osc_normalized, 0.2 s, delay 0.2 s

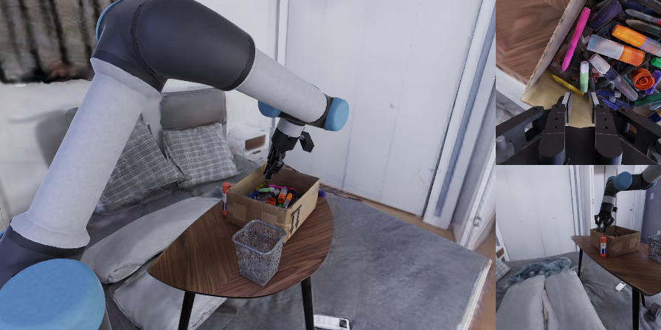R 686 90 110, -11 33 -94, -81 -58 -11, 23. Camera -88 -359 544, 75 51 -42, 57 -82 1

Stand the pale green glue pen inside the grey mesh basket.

[-0.002, -0.001, -0.036, 0.000, 0.000, 0.000, 0.46]
